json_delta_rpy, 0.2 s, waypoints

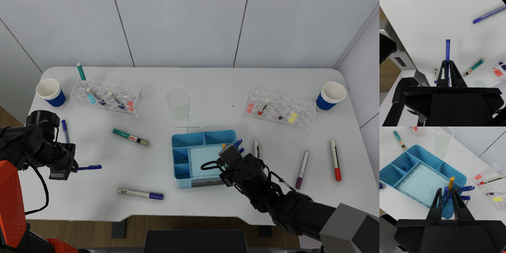R 278 -101 125, 76 37 -54, 57 -79 25, 20. L 255 338 86, 4 -5 -100, 100 -5 4, 7. Camera 5 -5 853, 45 1 -89, 1 -100 -1

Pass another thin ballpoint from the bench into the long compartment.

{"right": {"position": {"x": -5.4, "y": -0.5, "z": 16.2}, "rotation": {"roll": 1.0, "pitch": -0.9, "yaw": 0.1}}, "left": {"position": {"x": 6.6, "y": -29.0, "z": 18.7}, "rotation": {"roll": -5.3, "pitch": -1.4, "yaw": -2.3}, "grip": 0.00}}
